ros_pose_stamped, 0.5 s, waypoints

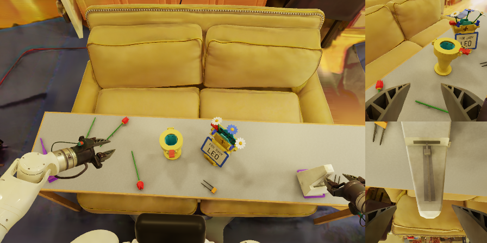R 326 -619 420, 70 12 -70, -17 99 -1, 73. L 397 279 468, 52 -63 -58, -78 -63 0, 43. Camera 12 -34 1450, 46 2 -89, 4 -100 -1
right_pose: {position: {x: 0.3257, y: -0.6192, z: 0.4200}, orientation: {x: -0.081, y: 0.919, z: 0.029, w: 0.385}}
right_gripper: {position: 0.0734}
left_pose: {position: {x: 0.3972, y: 0.2787, z: 0.4676}, orientation: {x: 0.801, y: -0.381, z: 0.416, w: 0.198}}
left_gripper: {position: 0.0433}

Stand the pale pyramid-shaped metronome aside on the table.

right_pose: {position: {x: 0.3314, y: -0.6110, z: 0.4060}, orientation: {x: -0.086, y: 0.919, z: 0.015, w: 0.383}}
right_gripper: {position: 0.0737}
left_pose: {position: {x: 0.3981, y: 0.2783, z: 0.4684}, orientation: {x: 0.801, y: -0.381, z: 0.417, w: 0.198}}
left_gripper: {position: 0.0442}
